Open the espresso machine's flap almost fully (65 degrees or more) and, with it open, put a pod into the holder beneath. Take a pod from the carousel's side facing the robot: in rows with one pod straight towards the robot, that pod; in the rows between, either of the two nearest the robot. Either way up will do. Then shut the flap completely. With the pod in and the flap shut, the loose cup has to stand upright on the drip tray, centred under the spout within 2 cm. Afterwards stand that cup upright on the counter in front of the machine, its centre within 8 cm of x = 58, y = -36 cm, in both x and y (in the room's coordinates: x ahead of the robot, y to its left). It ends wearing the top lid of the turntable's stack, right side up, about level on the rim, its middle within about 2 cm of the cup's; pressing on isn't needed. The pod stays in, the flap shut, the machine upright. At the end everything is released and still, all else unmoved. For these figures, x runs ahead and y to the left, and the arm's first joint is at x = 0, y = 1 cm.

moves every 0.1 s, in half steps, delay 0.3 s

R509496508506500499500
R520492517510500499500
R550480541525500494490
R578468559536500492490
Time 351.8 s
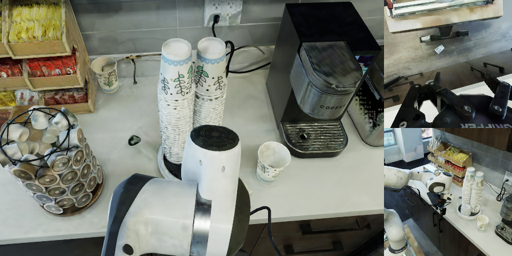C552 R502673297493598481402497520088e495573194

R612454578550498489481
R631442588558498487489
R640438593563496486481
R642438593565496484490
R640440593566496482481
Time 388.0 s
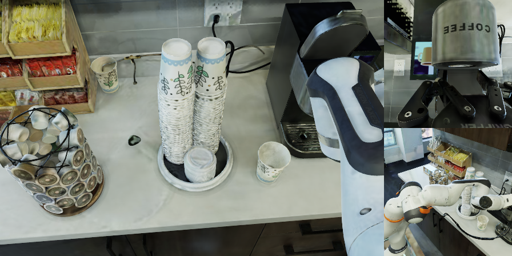C552 R588633396500545589400499501063e538587239

R501346484490502496515
R501342491492502495505
R498370525493502496500
R499400558
R499448592
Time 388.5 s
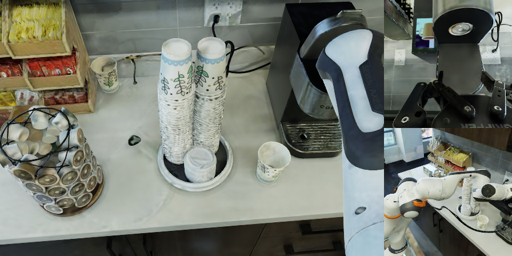C552 R588611395500546589400498501079e533584238

R501484617
R507516623
R514532623
R519542590
R521546561
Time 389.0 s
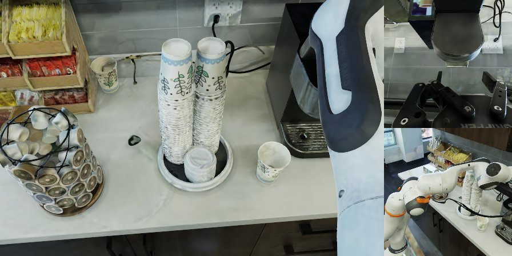C552 R585593405502549587400501502081e531587246

R523542524
R522534500
R518518479
R510510461
R505516439
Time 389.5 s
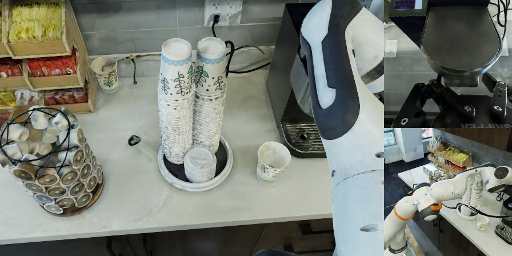C552 R586602418500550587400498501081e537597258

R501522420
R495536407500498493500
R495550400498500492500
R497570401496500491500
R496586405494500491500
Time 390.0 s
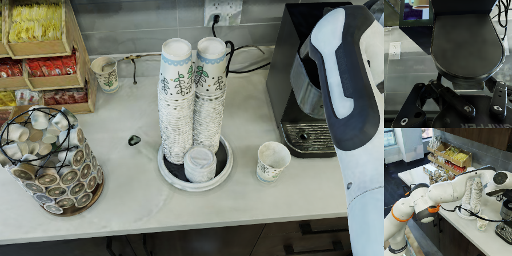C552 R589604412499547588400496501081e539595252

R495600414494500491500
R494612423494500491500
R493614436495500490500
R490610449496500491500
R485588464498498492500
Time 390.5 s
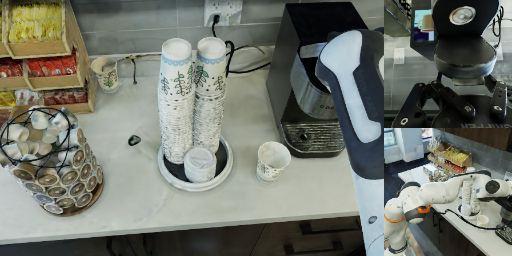C552 R590611399499547589400495501081e539588239

R483568478500498493500
R483548487500496496500
R484538492502496494500
R484528495502496494500
R484524495503496495500
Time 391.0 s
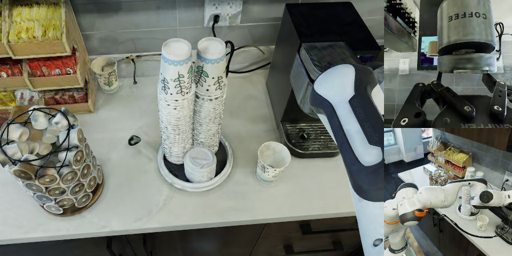C552 R591626392502549587400497503081e541587233

R484518495503496495500
R484516495502494497500
R486514496502494497500
R486514496502494497500
R486514496502494497500
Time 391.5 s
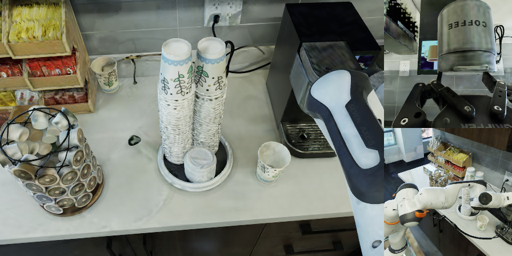C552 R591628391502549587400498504081e542587233

R486514496502494497500
R486514496502494497500
R486514496502494497500
R486514496
R488514497
R489516498
R489516498
R492516497
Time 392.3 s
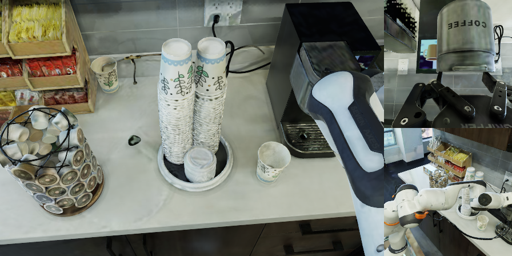C552 R590628391501548588400499502081e543588232

R495516497
R495516497
R498516496
R496512491
R498508485
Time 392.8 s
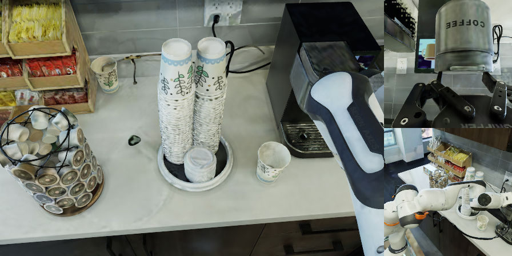C552 R589628391501547588400499501081e543588231

R498496463
R502484444
R506486402497502498506
R510490369497502498506
R494538356497496498508
R478586356498490499500
R455634377503484499500
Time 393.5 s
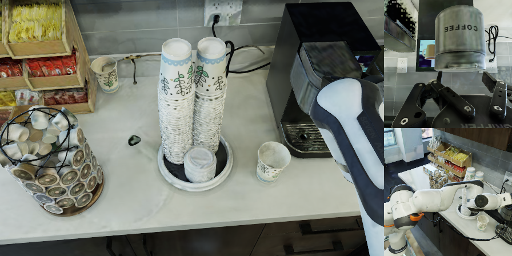C552 R588626383500546589400498500083e543587224

R441656396509478501500
R430662408514476504500
R426660415517474504500
R427656418518472505500
R431658418520474506500
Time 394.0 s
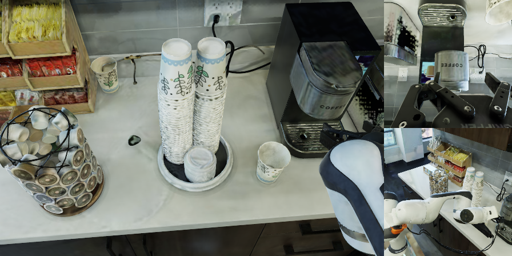C552 R585644359495549587400500494088e546589202

R434656420520474506500
R436654422519476507500
R444632455517482506500
R449610487516486505500
R462576519511492505500
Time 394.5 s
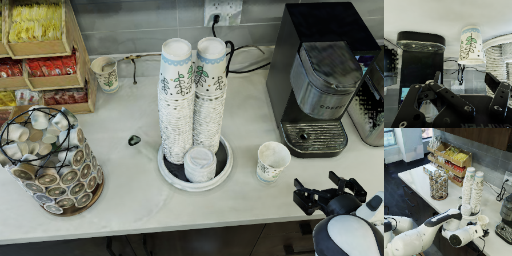C552 R572676343480544587403500477088e561610186

R476556537506496502500
R488540537
R501532532
R513528520
R519526512
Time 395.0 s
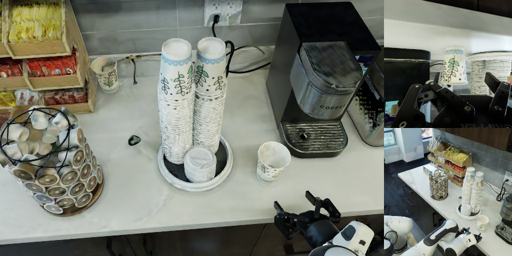C552 R562692341471537588405499469088e568629181

R520524506
R519524503
R517524504
R517524504
R517524504
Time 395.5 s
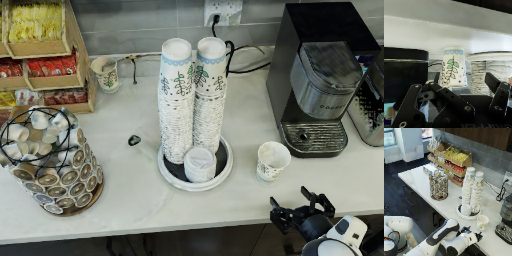C552 R561692344471537588405500469088e570631184

R517524504
R517524504
R514522504
R508514505
R504506505
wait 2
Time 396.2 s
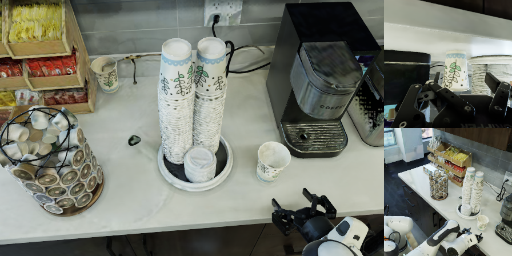C552 R563695343472538588405501469088e570632185

R499496497
R499496497
R499496497
R499496497
R499498497
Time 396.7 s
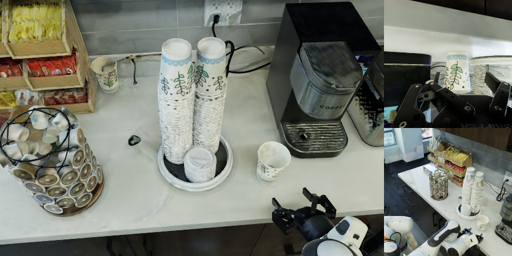C552 R563696344472537588405500470088e571633186

R499498497
R499498497
R499498497
R499498497
R499498497
R499498497
R497500505
R495502511
R487508532
R481514552
R476520572
R473526587
R478524588
R481522583
